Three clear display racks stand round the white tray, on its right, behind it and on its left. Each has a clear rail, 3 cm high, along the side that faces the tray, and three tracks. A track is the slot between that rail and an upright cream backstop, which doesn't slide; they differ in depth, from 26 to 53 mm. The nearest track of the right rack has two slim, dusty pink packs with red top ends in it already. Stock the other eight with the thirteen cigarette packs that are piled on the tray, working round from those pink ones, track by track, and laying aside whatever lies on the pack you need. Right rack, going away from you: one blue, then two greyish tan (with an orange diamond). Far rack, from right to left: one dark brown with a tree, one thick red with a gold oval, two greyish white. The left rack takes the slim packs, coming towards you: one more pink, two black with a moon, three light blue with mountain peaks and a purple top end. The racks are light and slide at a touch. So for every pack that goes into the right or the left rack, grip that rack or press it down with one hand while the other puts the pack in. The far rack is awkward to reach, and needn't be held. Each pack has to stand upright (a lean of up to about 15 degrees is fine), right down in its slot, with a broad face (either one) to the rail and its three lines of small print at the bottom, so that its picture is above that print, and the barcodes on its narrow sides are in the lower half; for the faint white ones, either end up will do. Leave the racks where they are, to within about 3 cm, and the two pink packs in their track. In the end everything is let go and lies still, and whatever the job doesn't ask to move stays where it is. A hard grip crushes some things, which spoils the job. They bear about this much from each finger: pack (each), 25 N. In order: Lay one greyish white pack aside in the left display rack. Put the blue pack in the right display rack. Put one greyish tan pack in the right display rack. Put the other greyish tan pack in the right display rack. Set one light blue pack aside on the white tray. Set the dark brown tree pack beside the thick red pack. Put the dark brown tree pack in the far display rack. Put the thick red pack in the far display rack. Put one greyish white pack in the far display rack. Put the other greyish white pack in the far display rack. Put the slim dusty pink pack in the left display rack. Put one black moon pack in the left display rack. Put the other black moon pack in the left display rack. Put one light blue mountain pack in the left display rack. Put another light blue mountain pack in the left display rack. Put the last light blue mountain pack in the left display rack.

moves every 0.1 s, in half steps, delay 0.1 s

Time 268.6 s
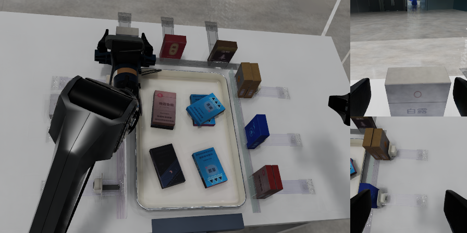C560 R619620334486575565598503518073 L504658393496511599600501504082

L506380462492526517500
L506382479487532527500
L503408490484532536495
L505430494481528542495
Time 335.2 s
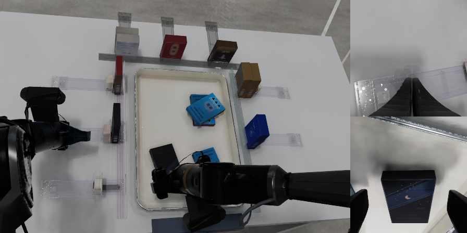C560 R535673303493595530406504465079 L479678331530582548595470492000

L500516480492502503500
R498514502 L500516482494502503500
R496526504 L500514482494500501500
R495530506 L500516482494502503500
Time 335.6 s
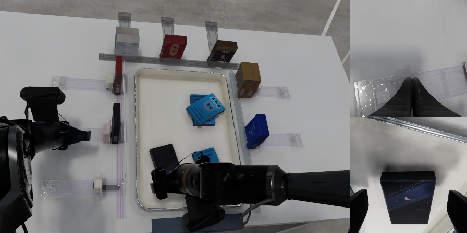C560 R535674303493595530406504465079 L479678331530582548595469492000

R497526508 L500516482494502503500
R497516506 L500516482494502503500
R500506504 L500516482492500501500
R500500504500500500495 L500514482492500501500
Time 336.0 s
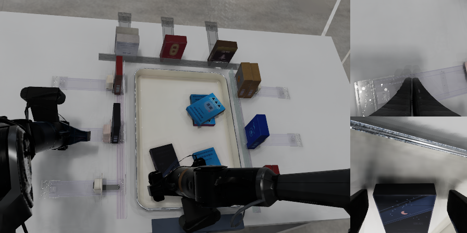C560 R534678303492595530407504465079 L479678331530582548595470492000

R502500504500500500495 L500516482492500501500
R502500504500500500493 L500516480494500501500
R502500504500500500493 L500516480494502503500
R502500504500500500493 L500516482494502503500
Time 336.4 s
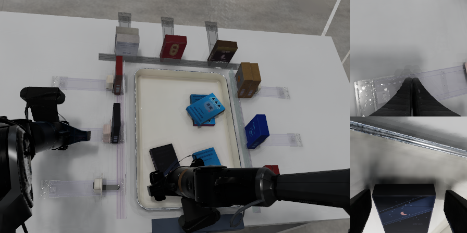C560 R534678303492595530407504465071 L479678331530582548595469492000

R502500502500500500493 L500516482492502503500
R500498502500500500493 L500514482492502503500
R500498500500500500493 L500514482494500503500
R500498500500500500493 L500516480494502503500
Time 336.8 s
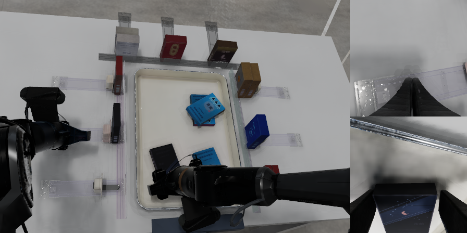C560 R534679304492595530406503465061 L479678331530582548595469492000

R500500500500500500493 L500516482494502503500
R500500500500500500493 L500516482494502503500
R500500500500500500493 L500516482494502503500
R500500500500500500495 L500516482494500503500
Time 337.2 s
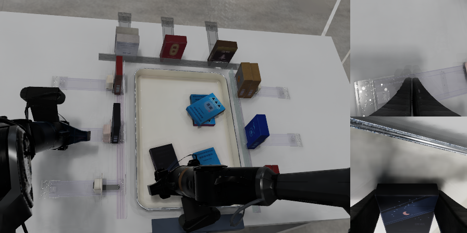C560 R534679304492595530406503465052 L479678331530582548595470492000

L500514482494500503500
L498516482492500501500
L498516482492500503500
R498478502500502502495 L498514482492500503500
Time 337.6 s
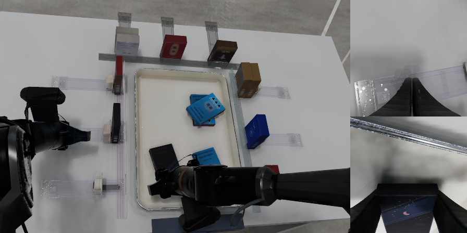C560 R534679304492595530406503465050 L479678331530582549595470492000

R498456504499506506506 L500516480492502503500
R491450507496516516500 L498516480492502503500
R485448510493526527500 L500516482494502503500
R480458514492532533500 L500516482494502503500
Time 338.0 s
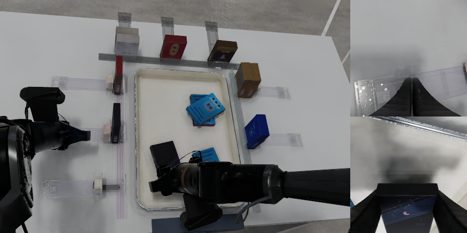C560 R534674305490595529405500467050 L479678331530582548595469493000

R478466516490536537500 L500516482494502503500
R476474517489538541500 L500514482494502503500
R478476518489538541500 L500514482494502503500
R475476521487538543500 L500516482494502503500
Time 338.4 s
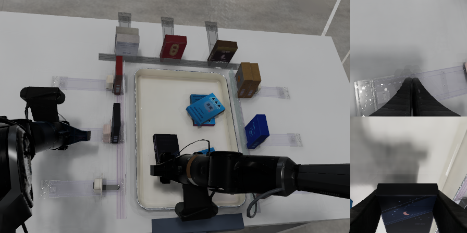C560 R531670308478593528403482486050 L479678331530582548595469492000

R475474523489536543500 L500516482494502503500
R473472527489534543500 L500516482494502503500
R473470529489534543500 L500514482494502503500
R472468533487532543500 L500516482494502503500
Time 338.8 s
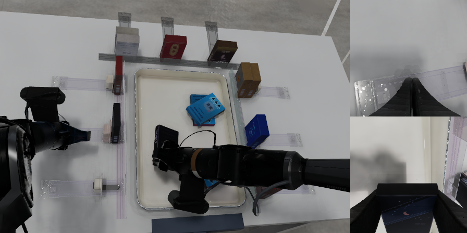C560 R528667313465589528408461507050 L479678331530582548595470492000

R472466533487532545500 L500516482492500501500
R470464535487528547500 L500516482494500503500
R470464533485528547500 L500514482494500503500
R468464533481524546500 L500516482494502503500
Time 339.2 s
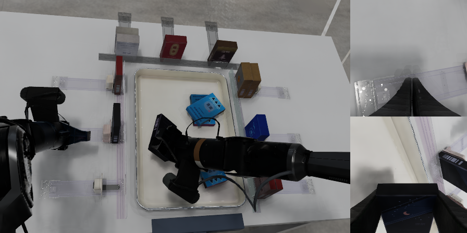C560 R525663319451582530421444525050 L479678331530582548595470492000

R468464533479522546500 L498516482492500501500
R471468529475518545500 L498516482492500503500
R473472525469516545500 L500514482492500503500
R476478519461512540500 L500516480492502501500
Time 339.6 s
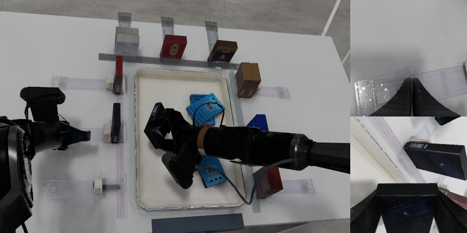C560 R522658325436571529441430541050 L479678331530582548595469492000

R479482512460510536500 L498516480494502503500
R479480510458508534500 L500516480494502503500
R481476508458508534500 L500514482494502503500
R485476508454508531500 L500516482494502503500
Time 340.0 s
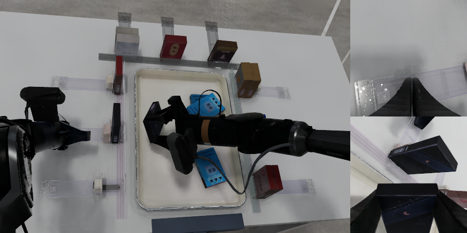C560 R520657328426564520457432559050 L479678331530582548595469492000

R489476507453508527500 L500516482494502503500
R491476505451508525500 L500516482494502503500
R495476506451508523500 L500516482492502503500
R498474504451508523500 L500516482492500501500
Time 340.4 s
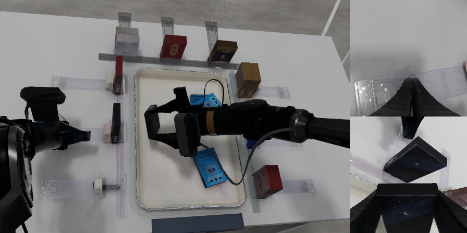C560 R520655330418557509469444577050 L479678331530582548595470492000

R499472506451508521500 L500514482494500501500
R501470506452508519500 L500516480492502503500
R503468506450508518500 L500516482494502503500
R507466507450508516500 L500514482494500501500
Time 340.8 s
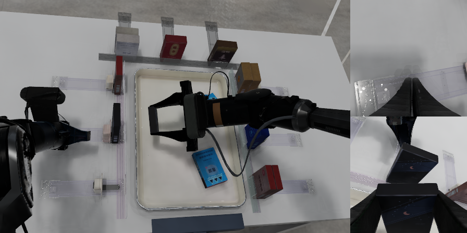C560 R521653332413550500479464591050 L479678331530582548595470492000

R507466507450508516500 L500516482494500501500
R509464507450508516500 L500516482494502503500
R511462509450506516500 L500516482492502503500
R505470507466504512500 L500514482492502501500
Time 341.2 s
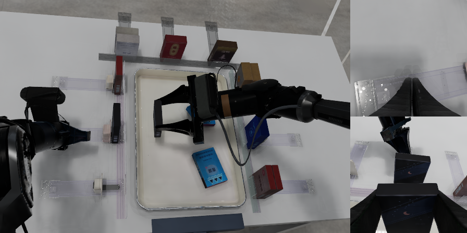C560 R524650333410542492486489598050 L479678331530582548595470492000

R500478502481502508500 L500514482492500501500
R496486500493500505500 L500516480492500503500
R494488499 L500516480494502503500
R494490499 L500516480494502503500
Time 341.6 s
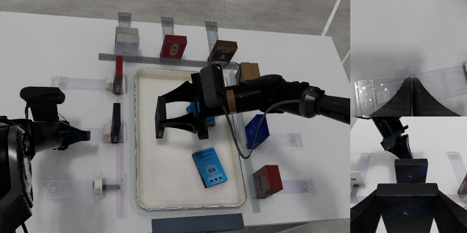C560 R525648334408538490489500599050 L479678331530582548595469493000

R494490499 L500516482494502503500
R496490500 L500516482494502503500
R496492500 L500516482494502503500
R498496500 L500516482494500503500
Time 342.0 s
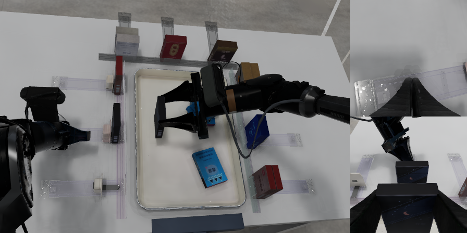C560 R524647334408537489488500599050 L479678331530582548595470492000

R498496500 L500516482494500501500
L500516482494500501500
L500514482492500501500
L500514482492500501500
